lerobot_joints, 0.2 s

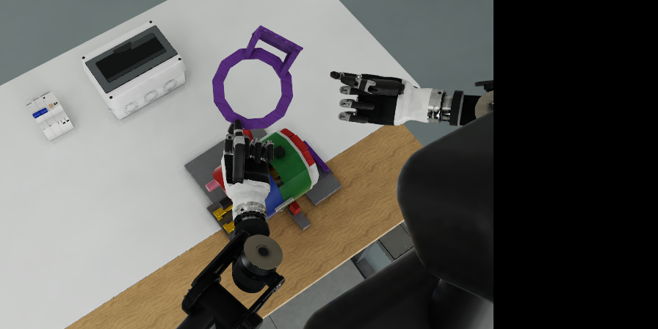R joints 50 -74 14 123 52 2 12, 384 -142 409, 56 37 74, 80 -2 -60, 22, tips -110 116 151, -124 163 166, -106 114 121, -122 112 104, -143 110 95. L joints -36 11 -23 -102 -43 25 -44, 442 12 323, 79 -16 59, 57 -15 -81, 7, tips 48 120 186, 51 165 196, 52 125 145, 71 130 131, 93 133 126. Camera 27 244 1173, 36 -22 -91, -52 -85 0
{"right_j1.pos": 49.9, "right_j2.pos": -74.3, "right_j3.pos": 13.9, "right_j4.pos": 122.8, "right_j5.pos": 52.4, "right_j6.pos": 2.1, "right_j7.pos": 11.6, "right_grip.pos": 24, "right_thumb_x.pos": -110.3, "right_thumb_y.pos": 116.1, "right_thumb_z.pos": 150.8, "right_index_x.pos": -123.7, "right_index_y.pos": 163.3, "right_index_z.pos": 165.5, "right_middle_x.pos": -106.3, "right_middle_y.pos": 114.0, "right_middle_z.pos": 121.1, "right_ring_x.pos": -122.0, "right_ring_y.pos": 112.1, "right_ring_z.pos": 104.1, "right_little_x.pos": -143.3, "right_little_y.pos": 110.0, "right_little_z.pos": 95.2, "left_j1.pos": -36.0, "left_j2.pos": 10.6, "left_j3.pos": -23.1, "left_j4.pos": -101.8, "left_j5.pos": -42.9, "left_j6.pos": 25.0, "left_j7.pos": -44.2, "left_grip.pos": 8, "left_thumb_x.pos": 48.4, "left_thumb_y.pos": 120.0, "left_thumb_z.pos": 185.7, "left_index_x.pos": 51.3, "left_index_y.pos": 164.9, "left_index_z.pos": 195.8, "left_middle_x.pos": 52.4, "left_middle_y.pos": 124.8, "left_middle_z.pos": 144.7, "left_ring_x.pos": 70.6, "left_ring_y.pos": 129.6, "left_ring_z.pos": 131.2, "left_little_x.pos": 92.7, "left_little_y.pos": 133.1, "left_little_z.pos": 125.7}

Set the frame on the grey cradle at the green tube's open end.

{"right_j1.pos": 48.1, "right_j2.pos": -68.7, "right_j3.pos": 15.3, "right_j4.pos": 122.4, "right_j5.pos": 64.3, "right_j6.pos": 8.1, "right_j7.pos": 11.6, "right_grip.pos": 30, "right_thumb_x.pos": -110.1, "right_thumb_y.pos": 116.5, "right_thumb_z.pos": 150.7, "right_index_x.pos": -123.6, "right_index_y.pos": 162.8, "right_index_z.pos": 165.5, "right_middle_x.pos": -106.3, "right_middle_y.pos": 114.0, "right_middle_z.pos": 121.1, "right_ring_x.pos": -122.0, "right_ring_y.pos": 112.1, "right_ring_z.pos": 104.1, "right_little_x.pos": -143.3, "right_little_y.pos": 110.0, "right_little_z.pos": 95.2, "left_j1.pos": -27.6, "left_j2.pos": 4.6, "left_j3.pos": -27.7, "left_j4.pos": -103.4, "left_j5.pos": -37.3, "left_j6.pos": 28.6, "left_j7.pos": -43.7, "left_grip.pos": 0, "left_thumb_x.pos": 48.4, "left_thumb_y.pos": 120.3, "left_thumb_z.pos": 185.7, "left_index_x.pos": 51.2, "left_index_y.pos": 164.6, "left_index_z.pos": 195.7, "left_middle_x.pos": 52.4, "left_middle_y.pos": 124.8, "left_middle_z.pos": 144.7, "left_ring_x.pos": 70.6, "left_ring_y.pos": 129.6, "left_ring_z.pos": 131.2, "left_little_x.pos": 92.7, "left_little_y.pos": 133.1, "left_little_z.pos": 125.7}
